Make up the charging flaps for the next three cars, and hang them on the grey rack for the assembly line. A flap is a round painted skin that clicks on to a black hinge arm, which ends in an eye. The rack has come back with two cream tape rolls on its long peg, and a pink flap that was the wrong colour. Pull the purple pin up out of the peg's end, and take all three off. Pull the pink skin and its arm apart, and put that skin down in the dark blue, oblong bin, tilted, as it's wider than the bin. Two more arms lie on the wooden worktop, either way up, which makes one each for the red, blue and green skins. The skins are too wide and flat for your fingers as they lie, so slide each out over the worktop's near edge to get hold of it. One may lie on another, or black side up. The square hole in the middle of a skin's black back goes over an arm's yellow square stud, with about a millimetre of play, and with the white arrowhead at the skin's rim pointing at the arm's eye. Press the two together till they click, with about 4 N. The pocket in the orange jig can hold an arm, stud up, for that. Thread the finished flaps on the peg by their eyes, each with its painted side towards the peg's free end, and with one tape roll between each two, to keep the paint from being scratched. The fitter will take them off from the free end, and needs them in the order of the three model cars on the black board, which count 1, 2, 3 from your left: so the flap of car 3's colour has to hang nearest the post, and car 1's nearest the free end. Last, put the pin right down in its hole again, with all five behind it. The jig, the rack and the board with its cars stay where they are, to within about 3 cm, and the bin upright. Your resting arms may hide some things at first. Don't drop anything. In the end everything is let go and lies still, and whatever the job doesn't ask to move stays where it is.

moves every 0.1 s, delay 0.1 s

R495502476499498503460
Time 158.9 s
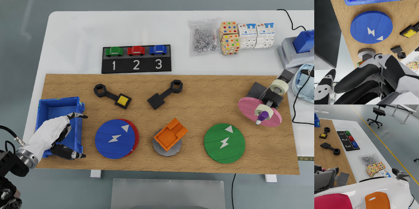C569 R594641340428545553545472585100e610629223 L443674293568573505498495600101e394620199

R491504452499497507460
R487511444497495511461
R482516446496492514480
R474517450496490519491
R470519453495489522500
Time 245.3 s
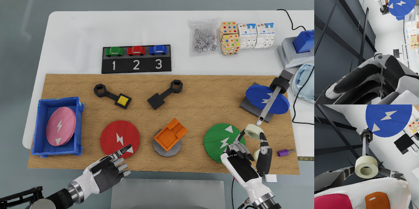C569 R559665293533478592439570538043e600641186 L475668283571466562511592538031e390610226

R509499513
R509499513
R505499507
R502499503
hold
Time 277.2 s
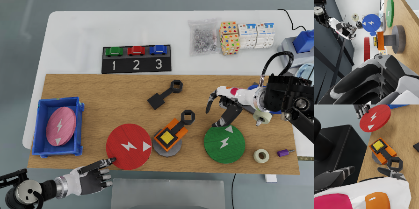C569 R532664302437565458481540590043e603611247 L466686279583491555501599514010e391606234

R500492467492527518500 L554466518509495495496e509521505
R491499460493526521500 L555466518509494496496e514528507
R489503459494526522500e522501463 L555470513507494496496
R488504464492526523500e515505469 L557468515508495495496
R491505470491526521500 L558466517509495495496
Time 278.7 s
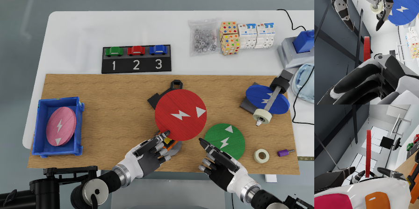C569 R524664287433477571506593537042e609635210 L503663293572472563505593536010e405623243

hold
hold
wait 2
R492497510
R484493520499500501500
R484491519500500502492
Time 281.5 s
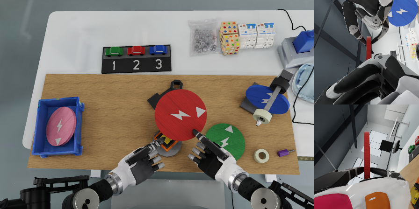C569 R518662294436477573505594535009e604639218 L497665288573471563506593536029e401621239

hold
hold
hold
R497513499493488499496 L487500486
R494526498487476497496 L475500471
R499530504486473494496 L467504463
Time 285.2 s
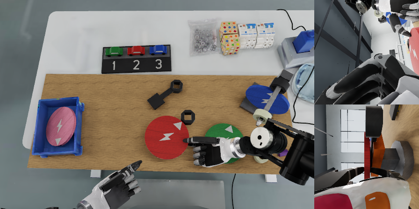C569 R514692293403501526502600501009e593617253 L483666273572472563505593536030e391612226

R500502499499500500496
R500499499e498492505
R500499499e498492505
hold
hold
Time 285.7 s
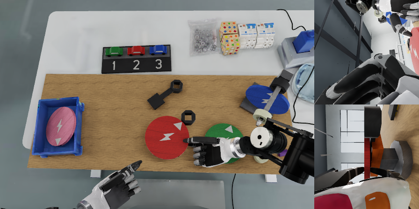C569 R514692293403502526502600500009e592616254 L483666273572472563505593536030e391612226

hold
hold
hold
R500499500
R500497500
R500498500
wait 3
R501497501500501500496
R501494501
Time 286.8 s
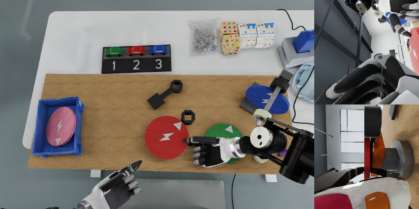C569 R513691293403501526502600500009e592615254 L483666273572472563505593536030e391612226

R501483501
R501473502
R501480503
R501493503e500491502
Re498495503
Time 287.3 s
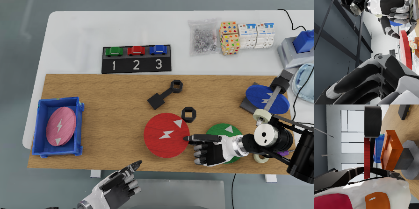C569 R514684293404501527501600500009e595610254 L483666273572472563505593536030e391612226

hold
hold
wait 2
R501488499502500500496
R503477498503500500496
R518467491517500497496
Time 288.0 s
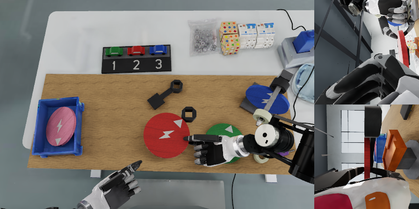C569 R514681292404501526502600501009e597607253 L483666273572472563505593536030e391612226

R531463484531500494496
R539465478535500493496
R539468479534500493496
R538481481532501490496
R538494484531503487496
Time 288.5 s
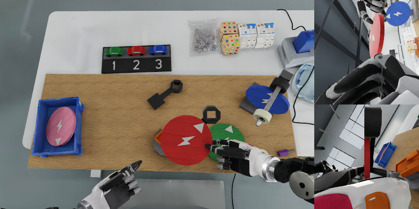C569 R528665284403498524512583555009e613595238 L483666273572472563505593536030e391612226

R536509487530503484496
R535520490528504482496
R533532491526505480496
R531539492525505478496e501545488
R533539493520503478496e510557438
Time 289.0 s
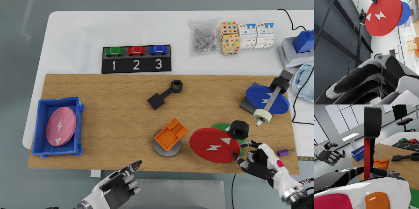C569 R546671281407515534537532587009e617601228 L483666273572472563505593536030e391612226

R519524494508505487496
R532529495510509481496e497553406
R544526497505514472496e488544409
R553522499498518467496e483535422
R553512510496517474496e486521450
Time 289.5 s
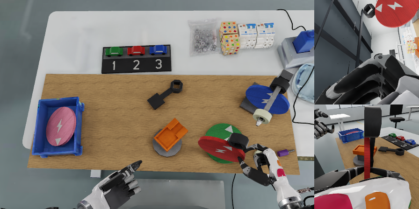C569 R553680280415532541545505589009e618621204 L483666273572472563505593536030e391612226

R549505521497514482496e490513474
R524502513498506494496
R503500503
hold
hold
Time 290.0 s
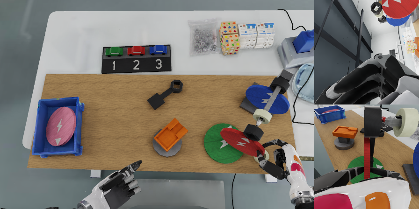C569 R566682285429550550556499583009e614626193 L483666273572472563505593536030e391612226

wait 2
R502498503501501499496
R503497505
R505497508
R507499511e493510493
R509500513e491513492
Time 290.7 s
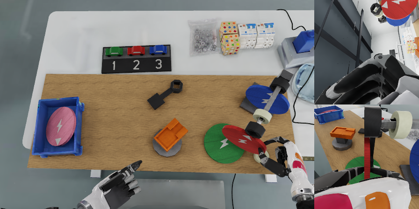C569 R568681288429550550557497582009e614627194 L483666273572472563505593536030e391612226

R508502510
R505501506
R501500503
hold
hold
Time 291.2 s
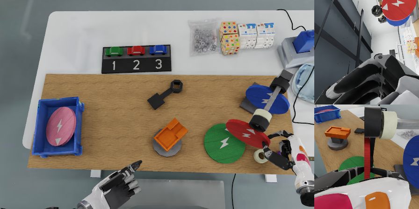C569 R570681291430550551557497582009e612630193 L483666273572472563505593536030e391612226

hold
R507500511
R514500521
R518498528
R518498528500500499496
R518498528
R518497528e497506516
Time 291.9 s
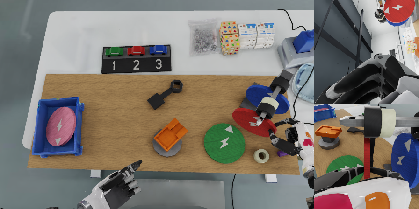C569 R577682302430551550557498582009e612631199 L483666273572472563505593536030e391612226

R514498522
R509498516
R504501508
R501503503
R500503500500500500524
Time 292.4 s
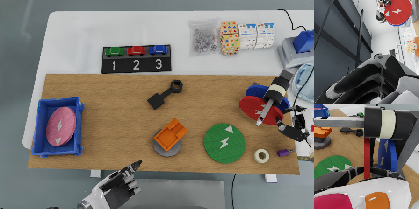C569 R583682310430551550557497582009e612632204 L483666273572472563505593536030e391612226

R500502500500500500524
R500501500500500499512
R500501500500500499505
hold
hold
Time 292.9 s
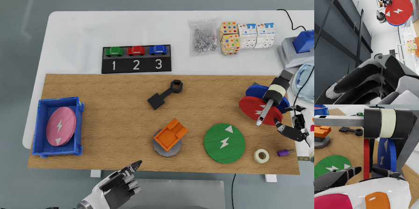C569 R583682310430551550557497582020e612632203 L483666273572472563505593536030e391612226

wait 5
R511493491
R521485481500499499500
R518494465500492490533
R507506454501485482533
R501515462500480477525
R499518474500478475513
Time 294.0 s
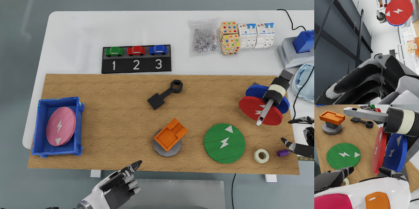C569 R587681296433562541542487590051e617622196 L483666273572472563505593536030e391612226

R498516486501478475508
R497516492501477475500
R497515496502477474500
R497515498502477474500
R497515499502477474500
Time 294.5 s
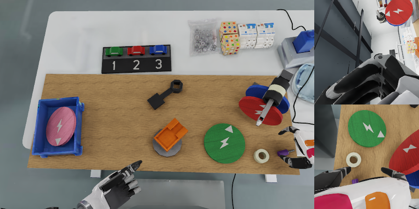C569 R585690289457588518492476597058e619617200 L483666273572472563505593536030e391612226

R497514501502477475500
R496514500502477475500
R496514501502477475500
R495515501502477475500
R495514501502477475500
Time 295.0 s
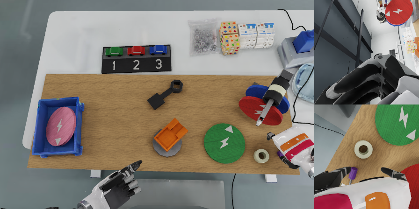C569 R584698288497599511444489582058e619617207 L483666273572472563505593536030e391612226

R496508501501487486500
R498501501500497497500e500496508
Re501495505
R502499501
hold
